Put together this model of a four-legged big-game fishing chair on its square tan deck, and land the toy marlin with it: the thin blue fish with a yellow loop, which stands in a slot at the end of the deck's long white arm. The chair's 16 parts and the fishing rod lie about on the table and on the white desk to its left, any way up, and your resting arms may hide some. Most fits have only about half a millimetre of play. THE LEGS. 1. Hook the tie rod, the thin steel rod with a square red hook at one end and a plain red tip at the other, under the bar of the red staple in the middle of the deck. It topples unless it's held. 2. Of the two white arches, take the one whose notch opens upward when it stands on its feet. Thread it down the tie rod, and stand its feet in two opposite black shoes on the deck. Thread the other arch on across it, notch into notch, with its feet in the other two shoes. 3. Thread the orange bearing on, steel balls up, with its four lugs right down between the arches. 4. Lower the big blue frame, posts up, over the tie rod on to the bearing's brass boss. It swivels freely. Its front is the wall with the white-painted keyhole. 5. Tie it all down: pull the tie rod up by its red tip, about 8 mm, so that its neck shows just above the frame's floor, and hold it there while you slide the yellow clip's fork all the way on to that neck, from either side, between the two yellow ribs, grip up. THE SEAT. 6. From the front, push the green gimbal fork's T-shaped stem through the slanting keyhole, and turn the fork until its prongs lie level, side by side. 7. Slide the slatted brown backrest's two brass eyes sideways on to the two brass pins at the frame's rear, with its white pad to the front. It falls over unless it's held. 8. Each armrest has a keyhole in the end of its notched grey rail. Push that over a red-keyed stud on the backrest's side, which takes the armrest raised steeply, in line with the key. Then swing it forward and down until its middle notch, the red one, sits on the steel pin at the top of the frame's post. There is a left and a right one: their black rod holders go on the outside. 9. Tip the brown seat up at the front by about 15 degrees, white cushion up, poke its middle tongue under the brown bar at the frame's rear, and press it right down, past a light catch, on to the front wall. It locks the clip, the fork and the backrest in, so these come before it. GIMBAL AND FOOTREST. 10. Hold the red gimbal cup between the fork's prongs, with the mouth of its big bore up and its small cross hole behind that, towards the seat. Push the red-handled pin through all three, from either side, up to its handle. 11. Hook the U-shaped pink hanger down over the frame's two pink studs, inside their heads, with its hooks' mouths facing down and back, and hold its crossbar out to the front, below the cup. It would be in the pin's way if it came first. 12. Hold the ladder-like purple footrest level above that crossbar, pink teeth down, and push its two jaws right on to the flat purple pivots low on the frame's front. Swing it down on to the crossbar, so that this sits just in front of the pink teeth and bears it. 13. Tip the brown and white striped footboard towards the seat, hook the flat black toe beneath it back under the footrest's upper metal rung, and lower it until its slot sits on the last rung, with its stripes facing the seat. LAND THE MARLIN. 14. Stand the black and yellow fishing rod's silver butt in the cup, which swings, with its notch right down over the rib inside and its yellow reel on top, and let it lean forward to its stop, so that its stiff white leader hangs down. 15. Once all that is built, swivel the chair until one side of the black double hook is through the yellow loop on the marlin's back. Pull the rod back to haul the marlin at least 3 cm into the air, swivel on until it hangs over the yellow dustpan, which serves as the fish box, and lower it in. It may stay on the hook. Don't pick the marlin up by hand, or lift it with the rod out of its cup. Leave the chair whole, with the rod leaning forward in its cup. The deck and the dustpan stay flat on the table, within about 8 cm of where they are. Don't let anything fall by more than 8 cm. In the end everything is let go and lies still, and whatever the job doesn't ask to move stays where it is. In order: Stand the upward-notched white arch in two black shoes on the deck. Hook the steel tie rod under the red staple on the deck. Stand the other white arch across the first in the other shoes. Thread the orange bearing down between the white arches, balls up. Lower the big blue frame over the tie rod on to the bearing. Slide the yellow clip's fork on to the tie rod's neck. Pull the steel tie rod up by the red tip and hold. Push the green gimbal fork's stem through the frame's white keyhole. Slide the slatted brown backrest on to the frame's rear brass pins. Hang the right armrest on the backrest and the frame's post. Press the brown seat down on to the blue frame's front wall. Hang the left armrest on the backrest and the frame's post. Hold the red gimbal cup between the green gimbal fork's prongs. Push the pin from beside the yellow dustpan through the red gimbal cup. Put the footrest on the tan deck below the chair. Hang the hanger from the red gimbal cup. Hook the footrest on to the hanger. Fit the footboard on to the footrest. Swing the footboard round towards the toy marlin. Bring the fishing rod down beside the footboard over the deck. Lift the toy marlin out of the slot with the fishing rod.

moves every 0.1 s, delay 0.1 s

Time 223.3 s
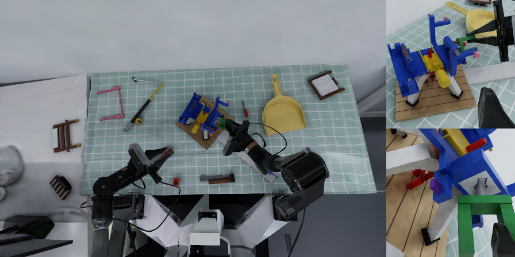C572 R520736332447528580529417548010 L465703294574537556560501420022

hold
hold
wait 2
R499499501499499501492
R497500502
R496499503
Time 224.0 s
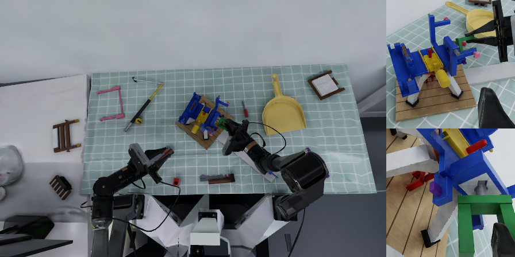C572 R519736332447528580529417548010 L465703294574537556560501420022

R495499503
R494499503
R494500503500498501492
R495500503
R495499503
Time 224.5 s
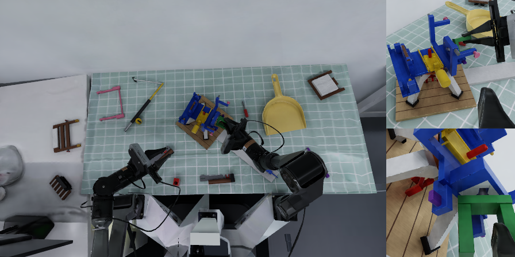C572 R517736333446528579529418549010 L465703294574537556560501420022

R496499502
R497500501
R498499500
hold
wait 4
R499500501496499502492
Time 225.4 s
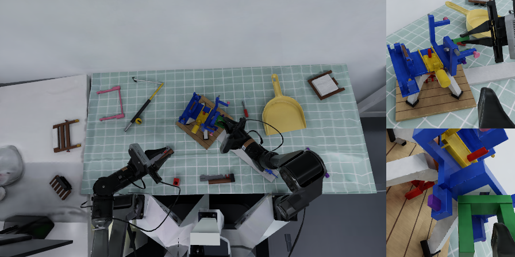C572 R517736334445528579529418549010 L465703294574537556560501420022

R500501502492498505492
R500501502488498506492
R500501502486498507492
R500502501484499508492
R500502501482499509492
